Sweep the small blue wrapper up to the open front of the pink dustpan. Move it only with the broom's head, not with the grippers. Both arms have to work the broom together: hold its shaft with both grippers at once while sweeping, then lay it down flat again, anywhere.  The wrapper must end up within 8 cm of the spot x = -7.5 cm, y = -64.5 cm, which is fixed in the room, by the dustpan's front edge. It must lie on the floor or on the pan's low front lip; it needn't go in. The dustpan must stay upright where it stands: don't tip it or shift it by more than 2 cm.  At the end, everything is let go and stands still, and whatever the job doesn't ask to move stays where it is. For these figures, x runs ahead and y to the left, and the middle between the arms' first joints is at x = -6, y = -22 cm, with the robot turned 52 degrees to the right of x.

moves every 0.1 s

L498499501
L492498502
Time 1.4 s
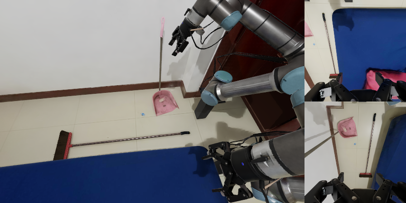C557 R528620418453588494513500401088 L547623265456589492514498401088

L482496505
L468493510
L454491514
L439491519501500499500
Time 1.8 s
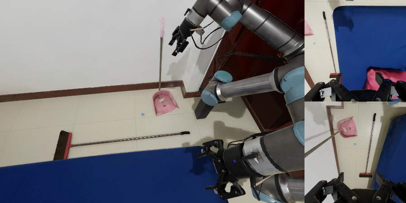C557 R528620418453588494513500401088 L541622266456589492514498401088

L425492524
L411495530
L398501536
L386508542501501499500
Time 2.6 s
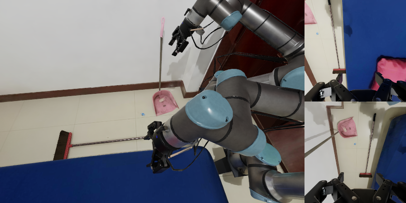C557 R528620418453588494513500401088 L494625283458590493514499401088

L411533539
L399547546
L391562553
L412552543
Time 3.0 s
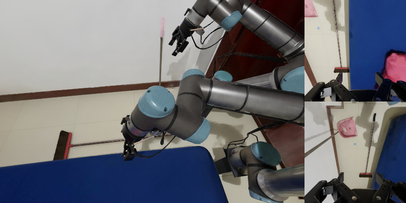C557 R528620418453588494513500401088 L470636293459591494514499401088

L402569550500501499500
L397586556
L418572546
L412591553500501498500
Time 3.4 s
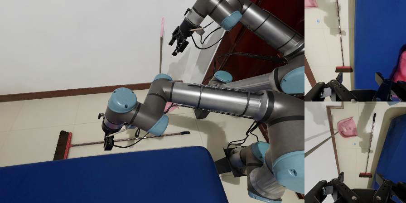C557 R528620418453588494513500401088 L447653305460591494513499401088

L436570539
L429590546
L425612552
L440594543
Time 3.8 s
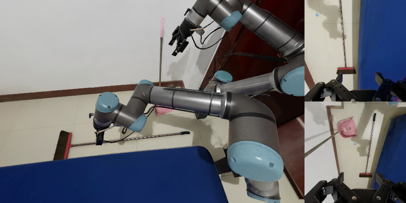C557 R528620418453588494513500401088 L430674316461592494513499401088

L438614548501500499500
L456586535
L455606540
L456626544501500499500
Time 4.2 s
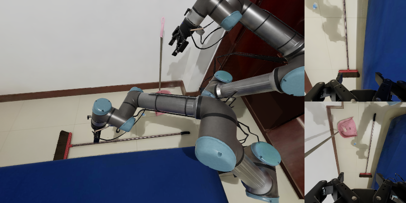C557 R528620418453588494513500401088 L417698325462592495513500401088

L466605536
L468622539
L473632539500500498500
L481606530
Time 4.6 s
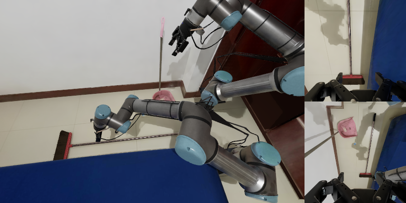C557 R528620418453588494513500401088 L410723333462593495513500401088

L485617530
L491622529
L495597522
L499604522
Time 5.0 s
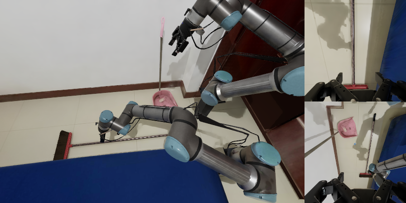C557 R528620418453588494513500401088 L406754341464593495513500401088

L503604520500501499500
L507607518
L510604516
L512593513
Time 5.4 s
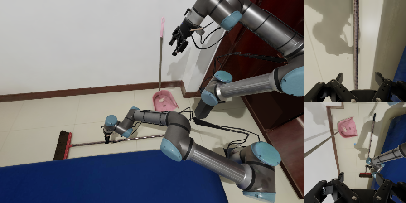C557 R528620418453588494513500401088 L407778346464593495512499401088

L511576510
L509555507
L506535505
L504520503
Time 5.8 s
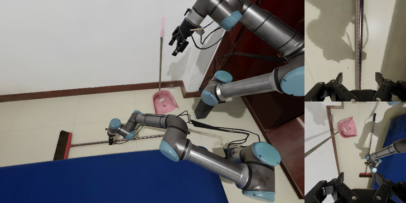C557 R528620418453588494513500401088 L410793347465593495512499401088

L502511502
L501505501
L500503501
hold
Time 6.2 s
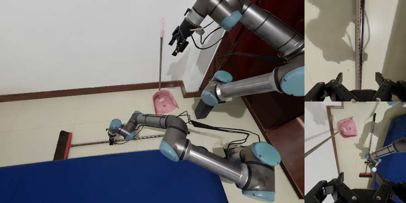C557 R528620418453588494513500401088 L410795348465593495512499401088

R498502501
R492507503
R483515506499500498500
R472526509498500497500
R461539511497500496500
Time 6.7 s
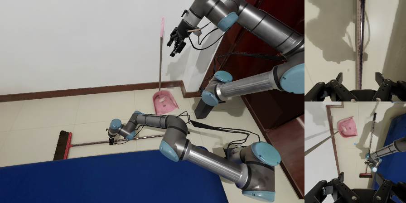C557 R524623419454588493513499401088 L410795348464593495512499401088

R450553511497500494500
R440568509496500493500
R434584504496500492500
R430601497496499491500
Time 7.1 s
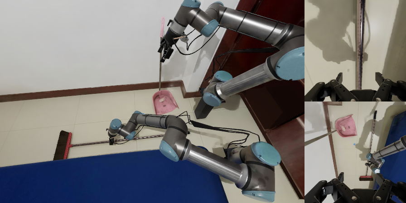C557 R513635421458590491513496401088 L410795348464593495512499401088

R429617487497499490500
R447595487498499492500
R451606478498500492500
R457619468498500491500
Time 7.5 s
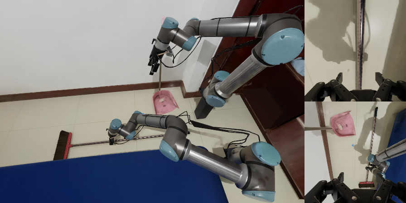C557 R496663419465593488513492401088 L410795348464593495512499401088

R468597472499500493500
R472614461499500492500
R481628451499500491500
R487605459500500493500
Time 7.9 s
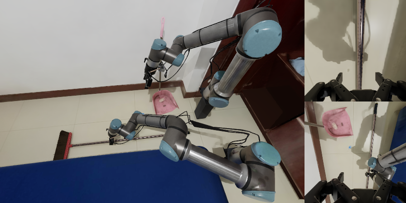C557 R489686411471595487513491401088 L410795348464593495512499401088

R497621449500500492500
R510632441501500491500
R512606452501500493500
R525618444502500492500
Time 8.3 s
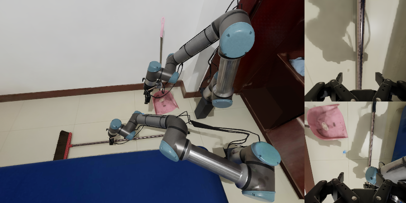C557 R488716399477597487512490401088 L410795348464593495512499401088

R539624440502499491500
R535599452502499493500
R549607448503499492500
R563609447503500492500
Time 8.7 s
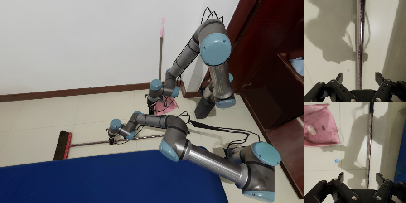C557 R497745385484598489512491401088 L410795348464593495512499401088

R553586459503500494500
R566590458503500494500
R576588460504500494500
R588589462505500494500
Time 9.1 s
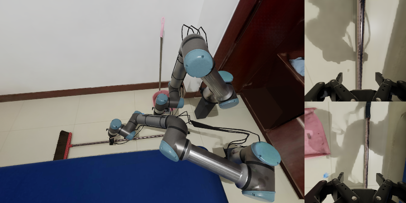C557 R513768374490599492511493401088 L410795348464593495512499401088

R572569471504500495500
R576564476504499495500
R576557481504499496500
R579553484504499496500
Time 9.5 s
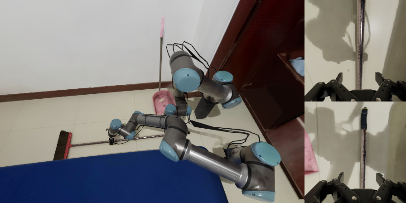C557 R531784368494600495512496401088 L410795348464593495512499401088

R577548487504499496500
R570540491504500497500
R558531494504500497500
R543521497503500498500
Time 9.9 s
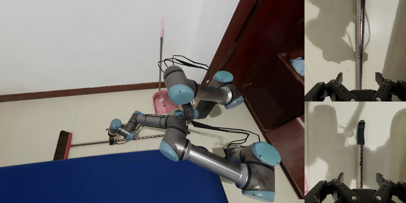C557 R548794365497600498512499401088 L410795348464593495512499401088

R528513499
R517507500
R509504500
R505502500
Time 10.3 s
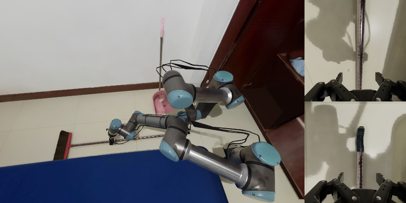C557 R553797365497600500512500401088 L410795348464593495512499401088

R502501500
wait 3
R503503499502500500500 L505502497502499500500
R504505498504499500500 L510505495504499500500
R505506497504499501500 L513506494505499500500
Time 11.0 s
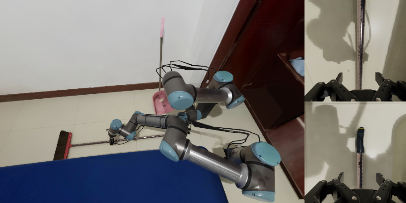C557 R554797365497600501512501401088 L411796348465593496512501401088

R503510498504499501500 L511510494504499500500
R502513498 L508513495503499500500
R501515499 L506516497
R500515499 L504516498
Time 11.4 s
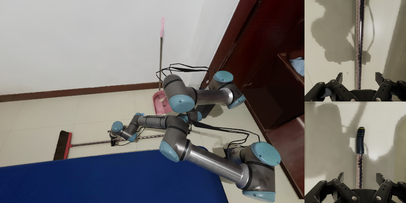C557 R555800365497600504513504401088 L413797347464593499513504401088

R500515499501500500461 L504519498501500500460
R500514499500500500461 L503519498500500500460
R500513499500500500461 L501516498500500500460
R500512500 L501515498
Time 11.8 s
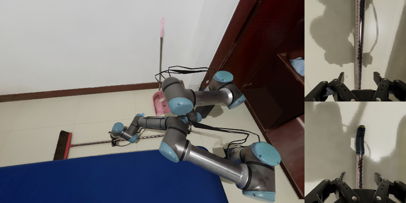C557 R555803365497600504513505401072 L414801347464593499513504401073

R499511500500500500469 L501514498500500500468
R499510500500500500484 L501513498500500500482
R499508500 L501512499
R499507500 L501511499
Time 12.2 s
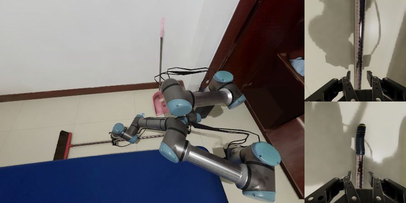C557 R555806365497600504513505401049 L414804346464593499513504401048

R499506500 L501510499
R499506499 L501510499
R499506499 L501509499
R499506500 L501509499
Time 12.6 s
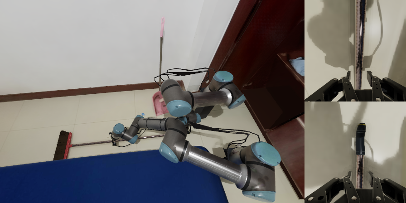C557 R555807365497600504513505401049 L414805346464593499513504401048

R499505500 L501508499
R499505500 L501508499
R499504500 L501508499
R499504500 L501508499
